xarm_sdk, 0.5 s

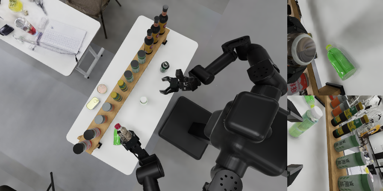R 400 -63 172, 80 42 -44, 28 -90 -34, 90. L 430 345 164, 72 -9 -69, 29 94 18, 65. Camera 397 176 1124, 7 -12 -99, -86 -51 0
right.set_servo_cartesian([399.8, -62.6, 171.9, -142.4, -56.4, -15.2])
right.set_gripper_position(718)
left.set_servo_cartesian([430.3, 344.6, 163.9, 165.6, 44.9, 152.5])
left.set_gripper_position(520)

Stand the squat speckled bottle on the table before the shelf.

right.set_servo_cartesian([406.6, -15.5, 209.9, -135.0, -52.5, -15.5])
right.set_gripper_position(721)
left.set_servo_cartesian([432.1, 286.4, 179.5, 160.1, 51.1, 144.2])
left.set_gripper_position(332)
